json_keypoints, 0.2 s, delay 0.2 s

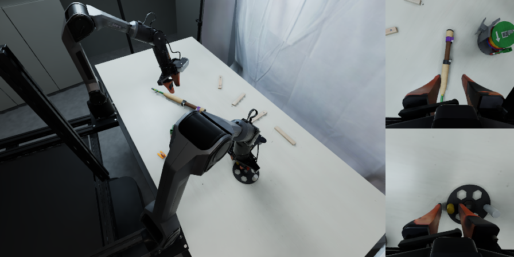R 362 -228 19, 13 1 -99, 7 -100 0, 34. L 314 197 110, 14 -28 -95, -84 -55 4, 44. Camera 14 -423 688, 33 51 -79, 84 -54 1
{"right": {"points": [345.9, -229.0, 138.2, 359.8, -201.2, 19.2, 363.7, -254.9, 19.3]}, "left": {"points": [298.2, 230.5, 224.3, 287.6, 179.0, 111.7, 341.2, 214.2, 108.9]}}

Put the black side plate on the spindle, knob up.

{"right": {"points": [345.8, -229.0, 138.3, 359.8, -201.7, 19.3, 363.7, -254.4, 19.4]}, "left": {"points": [297.1, 270.1, 193.0, 291.1, 212.0, 83.4, 348.2, 239.8, 84.0]}}
